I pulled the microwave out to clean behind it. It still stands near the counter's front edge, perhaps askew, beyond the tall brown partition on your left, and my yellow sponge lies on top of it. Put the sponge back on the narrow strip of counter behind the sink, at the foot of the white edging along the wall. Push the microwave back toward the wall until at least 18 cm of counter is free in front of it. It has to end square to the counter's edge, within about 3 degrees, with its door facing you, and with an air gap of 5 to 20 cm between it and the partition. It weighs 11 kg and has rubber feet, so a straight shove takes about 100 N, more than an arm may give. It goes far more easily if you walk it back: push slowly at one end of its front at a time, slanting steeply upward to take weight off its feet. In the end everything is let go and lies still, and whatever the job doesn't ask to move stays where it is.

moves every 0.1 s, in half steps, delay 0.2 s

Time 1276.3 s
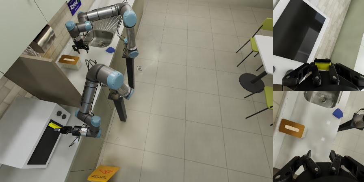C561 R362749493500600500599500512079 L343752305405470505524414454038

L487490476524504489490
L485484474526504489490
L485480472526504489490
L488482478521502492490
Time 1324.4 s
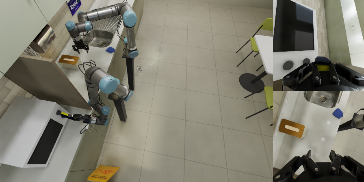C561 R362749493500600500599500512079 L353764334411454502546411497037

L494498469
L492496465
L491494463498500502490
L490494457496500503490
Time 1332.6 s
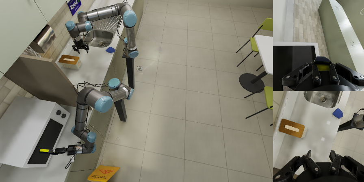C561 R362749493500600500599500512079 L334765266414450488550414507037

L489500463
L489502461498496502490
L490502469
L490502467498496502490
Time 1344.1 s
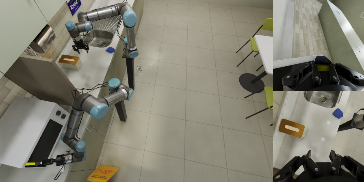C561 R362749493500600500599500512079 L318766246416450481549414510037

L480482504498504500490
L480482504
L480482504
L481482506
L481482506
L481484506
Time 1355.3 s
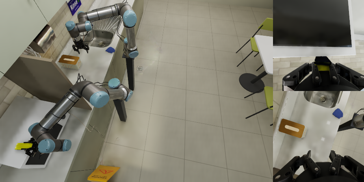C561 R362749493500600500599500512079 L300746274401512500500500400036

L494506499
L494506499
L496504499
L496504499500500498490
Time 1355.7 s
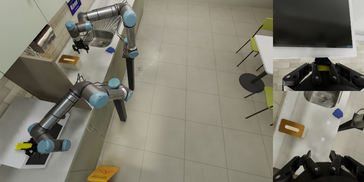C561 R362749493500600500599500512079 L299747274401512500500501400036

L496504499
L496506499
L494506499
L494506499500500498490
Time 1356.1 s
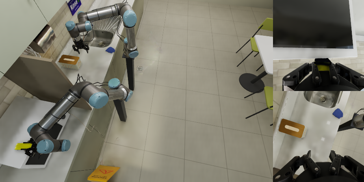C561 R362749493500600500599500512079 L298748274401513500500501400036

L496506499
L498504498
hold
hold
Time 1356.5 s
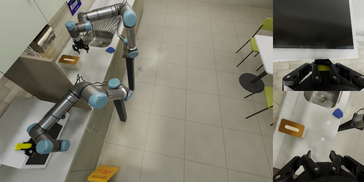C561 R362749493500600500599500512079 L298748274401514500500501400036

hold
hold
L500500500500500500535
L500500500500500500535
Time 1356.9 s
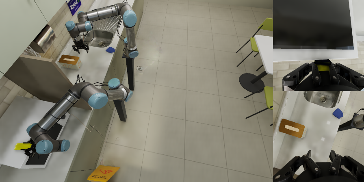C561 R362749493500600500599500512079 L297749274401514500500501400036

L500500500500500500535
L500500500500500500535
L500500500500500500529
L500500500500500500512
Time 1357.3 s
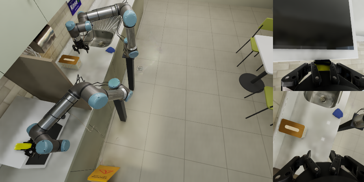C561 R362749493500600500599500512079 L297749274401514500500501400050

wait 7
L504488501
L508476501
L512466500
L516456499
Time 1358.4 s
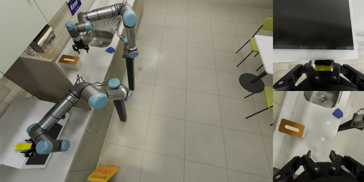C561 R362749493500600500599500512079 L297749274401514500500501400071

L514460499
L516460499
L516458499498500502500
L518454497495502507500
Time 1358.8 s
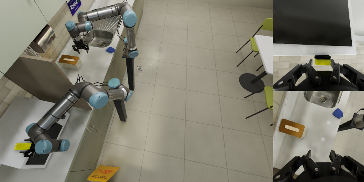C561 R362749493500600500599500512079 L299745274401514500500501400071

L521452494492502512500
L523450492489504516500
L525450491487504519500
L527452493488504521500
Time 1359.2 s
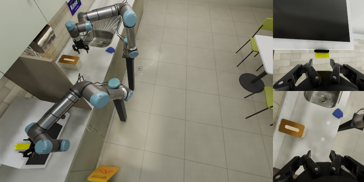C561 R362749493500600500599500512079 L300741274401513500500500400071

L528452495488506521500
L530454497488506521500
L530454497487506519500
L524466500490504514500
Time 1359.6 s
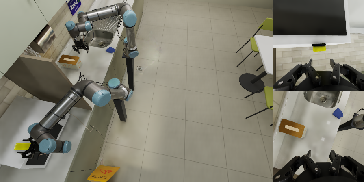C561 R362749493500600500599500512079 L303735272400504502498494400071

L526466499488504514500
L527466501488506514500
L531464502486506515500
L533462504487506517500
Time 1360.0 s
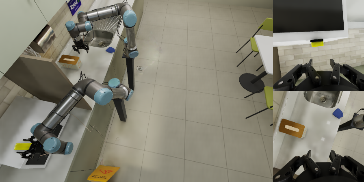C561 R362749493500600500599500512079 L306731272400498504497490401071

L527470503488504512500
L529470505488506512500
L530470507488506512500
L534468508486506513500
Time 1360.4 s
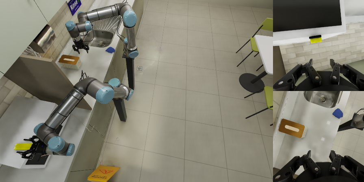C561 R362749493500600500599500512079 L310727272401492506495484401071

L536466510484506513500
L530472509488506510500
L532472508488506510500
L532472510488506510500
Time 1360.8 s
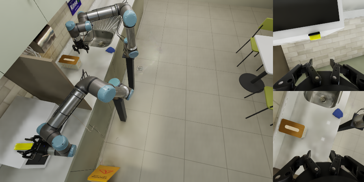C561 R362749493500600500599500512079 L313724273401488509494479402071

L537472512486506511500
L539472513484506511500
L537474514483506509500
L535478514485506509500
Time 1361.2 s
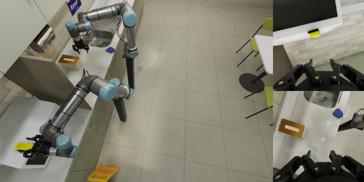C561 R362749493500600500599500512079 L316721274402484512492474404071

L531480513487504506500
L526484511489504506500
L522486510491504504500
L520488509491502504500
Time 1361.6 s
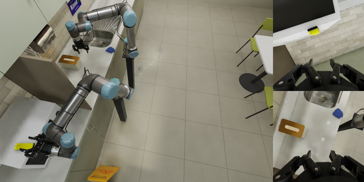C561 R362749493500600500599500512079 L321718275403481516491467406071

L518490509492502503500
L518490509492502503500
L516490507492502503500
L516492507494502503500
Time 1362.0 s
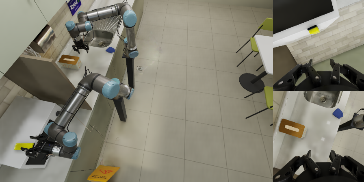C561 R362749493500600500599500512079 L323717276404480518491463407071

L513492506
L511494506496502501500
L511494506
L511494506496502501500
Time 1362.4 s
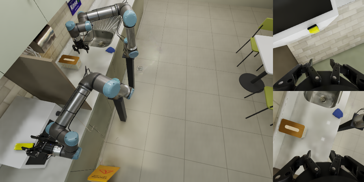C561 R362749493500600500599500512079 L325716277404479519491461408071

L511494506
L509494504494502503500
L509494504
L509494504
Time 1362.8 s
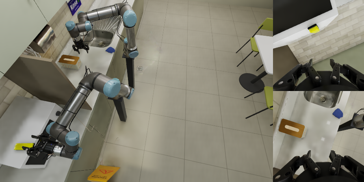C561 R362749493500600500599500512079 L325716277404479520490460409071

L509494504
L509494504496500501500
L509494506
L509494506496500501500
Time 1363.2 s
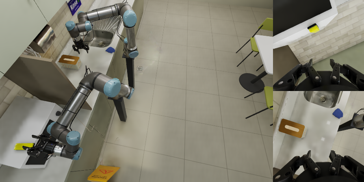C561 R362749493500600500599500512079 L326715278405478521490459410071

L509496506
L509496504
L507496503
L504496501
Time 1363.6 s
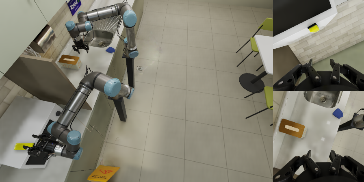C561 R362749493500600500599500512079 L327715278405478521490457410071

L504498501
L502498502
L502498502
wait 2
L504498509498504498500
L510492533495512497500
L524488565492524489500
L541488600488536480500
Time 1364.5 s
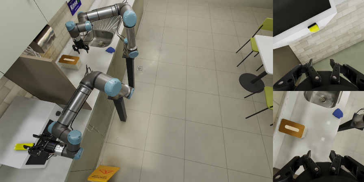C561 R362749493500600500599500512079 L328714279405479522489457411071

L558496628484544468500
L577510640478548455500
L593530640473546442500
L604548623469538430500
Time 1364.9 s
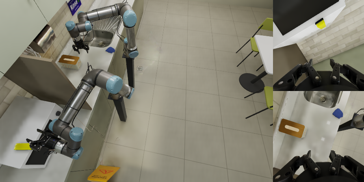C561 R362749493500600500599500512079 L332713289407486535475454415071

L609562596464524425500
L609570563464510423500
L601568532462498428500
L587558508466490439500
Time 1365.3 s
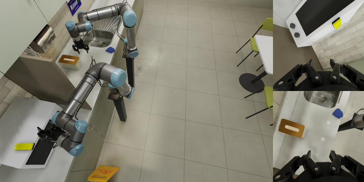C561 R362749493500600500599500512079 L344717306415515551448454428071

L566544496475488454500
L543528492482490471500
L525516493491494483500
L513508496494496491500
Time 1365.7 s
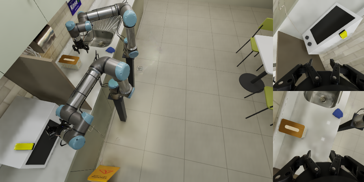C561 R362749493500600500599500512079 L354724309422542546438459433071

L506504499
hold
hold
hold
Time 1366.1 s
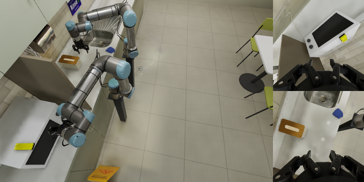C561 R362749493500600500599500512079 L357726308424549542437461433071

L500500500
L502500498504498497500
L503498495505494493500
L505496493508488486500
L506494489509482480500
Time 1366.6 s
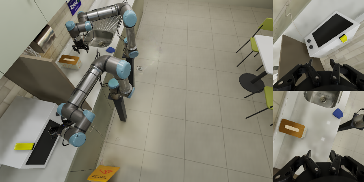C561 R362749493500600500599500512079 L358726308424550542437461432071

L509490482510476476500
L510486478511468474500
L513482473511462472500
L515478469513456471500
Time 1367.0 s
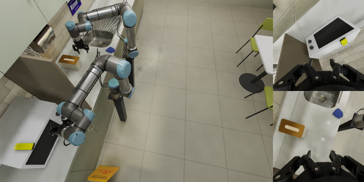C561 R362749493500600500599500512079 L358726307425554539439469427071

L516476465513450471500
L517472462515446471500
L519468458515440473500
L518464456516438477500
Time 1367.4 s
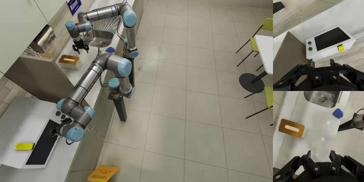C561 R362749493500600500599500512079 L360723303427562529450480416071

L520458454515436481500
L520456454516434485500
L520454454514434487500
L518452456513438492500
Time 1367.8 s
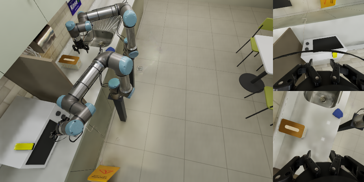C561 R362749493500600500599500512079 L363719298428568514472490405071

L517452458513442496500
L516454463512446498500
L515458469510454500500
L511464474506462501500
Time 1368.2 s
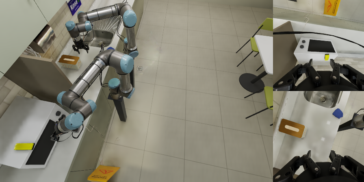C561 R362749493500600500599500512079 L365714292429571499497496400071

L509472480504472501500
L506480487502482502500
L503488493502490502500
L502494498
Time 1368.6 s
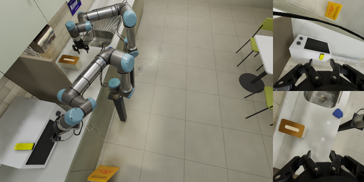C561 R362749493500600500599500512079 L367710289430571490514500401071

hold
hold
hold
hold
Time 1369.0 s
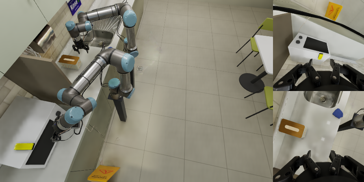C561 R362749493500600500599500512079 L367709289430571488518500402071

L480508489500504500500
L424534463500508500500
L347574432498514500500
L270620412498522500500
L299608425500518500500
L268634431500520500500
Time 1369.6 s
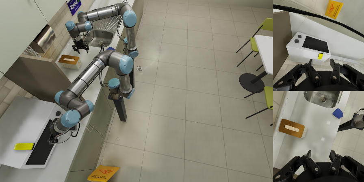C561 R362749493500600500599500512079 L359712285430571490515500401071

L327604454500514500500
L319616464500516500500
L345602476500514500500
L383578485500510498500
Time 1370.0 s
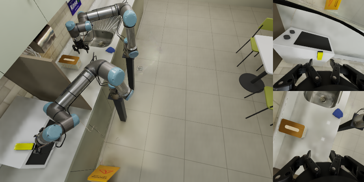C561 R362749493500600500599500512079 L334726276429570495507500400071

L423554490500506498500
L457532496
L477518498
L487510498
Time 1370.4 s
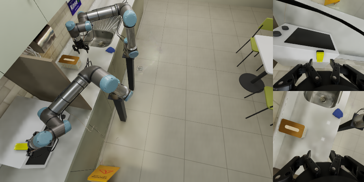C561 R362749493500600500599500512079 L319736274429571498503500400071

L494506499
L496504499
hold
hold
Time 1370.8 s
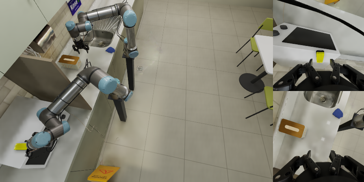C561 R362749493500600500599500512079 L317737274429571498502500400071

hold
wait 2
L494508501500500500517
L488516500500500500517
L480526500500502500517
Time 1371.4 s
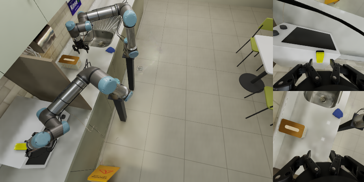C561 R362749493500600500599500512079 L316738273430571498502500400071

L476534500500502500517
L472540501500502500505
L472542501
L470540501
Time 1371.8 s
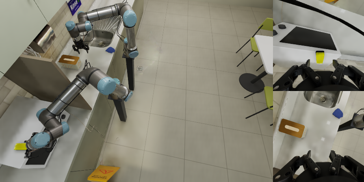C561 R362749493500600500599500512079 L314740273429571499502500400088

L472540501
L476532500
L478530502
L480528502
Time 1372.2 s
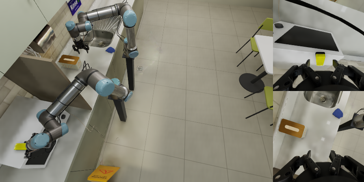C561 R362749493500600500599500512079 L311744273429571499501500400088

L480526502
L482524501
L482524501
L484522501
